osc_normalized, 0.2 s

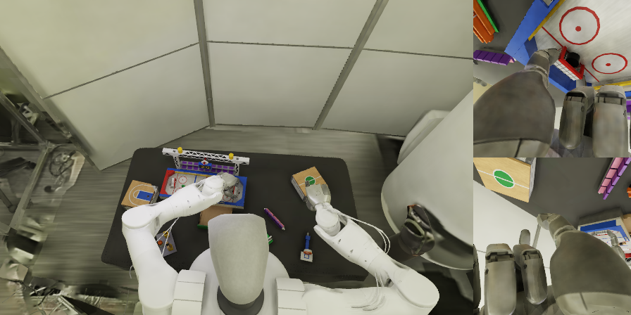R 466 -282 217, 50 -5 -86, -86 8 -50, 21, tips -48 -75 196, -44 -102 195, -28 -73 99, -8 -77 94, 10 -84 84. L 516 46 74, -1 -18 -98, 100 -7 1, 43, tips -53 67 196, -52 121 195, -28 77 99, -7 79 94, 11 85 83. Camera -85 15 1320, 54 2 -84, 7 -100 2

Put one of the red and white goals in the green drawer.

[0.000, 0.000, 0.000, 0.000, 0.000, 0.000, 0.52, 0.000, 0.000, 0.000, 0.000, 0.000, 0.000, 0.000, 0.000, 0.000, 0.000, 0.000, 0.000, 0.000, 0.000, 0.000, 0.001, 0.003, 0.065, 0.000, 0.000, 0.000, 1.00, 0.000, 0.000, 0.000, 0.000, 0.000, 0.000, 0.000, 0.000, 0.000, 0.000, 0.000, 0.000, 0.000, 0.000, 0.000]
